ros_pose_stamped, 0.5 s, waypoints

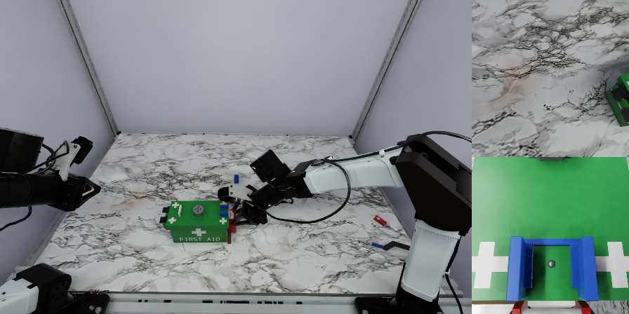R 225 -4 75, -3 69 -72, 100 3 -1, 37. L 185 333 236, 67 -23 -71, -31 -95 1, 23. Camera -175 -1 643, 76 0 -65, 1 -100 1
right_pose: {position: {x: 0.2246, y: -0.0041, z: 0.0755}, orientation: {x: -0.646, y: -0.667, z: -0.256, w: 0.269}}
right_gripper: {position: 0.0369}
left_pose: {position: {x: 0.1847, y: 0.3328, z: 0.2363}, orientation: {x: 0.913, y: -0.144, z: 0.376, w: 0.066}}
left_gripper: {position: 0.0227}

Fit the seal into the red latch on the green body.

right_pose: {position: {x: 0.2242, y: -0.0044, z: 0.0747}, orientation: {x: -0.642, y: -0.665, z: -0.266, w: 0.274}}
right_gripper: {position: 0.0505}
left_pose: {position: {x: 0.1851, y: 0.3326, z: 0.2359}, orientation: {x: 0.913, y: -0.144, z: 0.376, w: 0.067}}
left_gripper: {position: 0.0232}
